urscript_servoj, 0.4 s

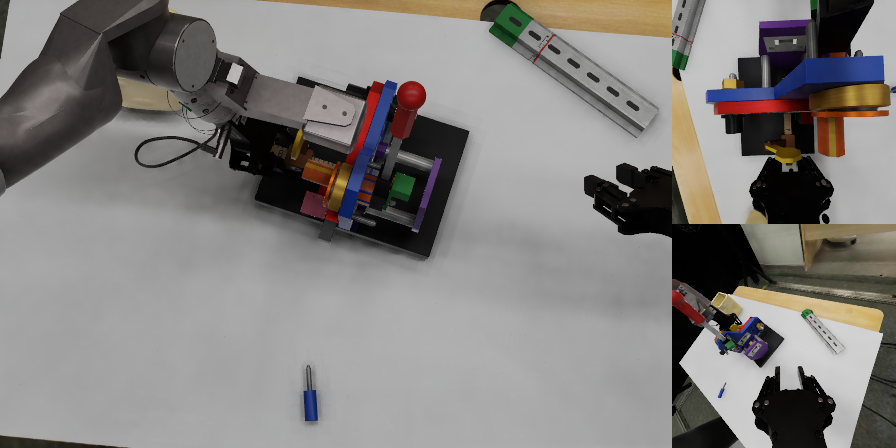R joints 45 82 -77 -110 85 20 6, 403 -232 173, 45 55 -71, 46 -82 -34, 31. L joints -59 29 88 -67 -9 16 -58, 436 82 40, -8 -35 -94, -97 22 0, 22. Camera 149 -7 1087, 20 2 -98, 10 -99 0
servoj([0.7781, 1.4243, -1.3423, -1.9173, 1.4897, 0.3560, 0.1101]) # right
rq_move(142) # right
servoj([-1.0257, 0.5036, 1.5301, -1.1743, -0.1576, 0.2800, -1.0095]) # left
rq_move(175) # left

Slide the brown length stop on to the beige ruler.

servoj([0.6976, 1.4362, -1.3868, -1.9713, 1.6233, 0.1777, 0.0706]) # right
rq_move(140) # right
servoj([-1.0257, 0.5037, 1.5301, -1.1743, -0.1576, 0.2785, -1.0095]) # left
rq_move(134) # left
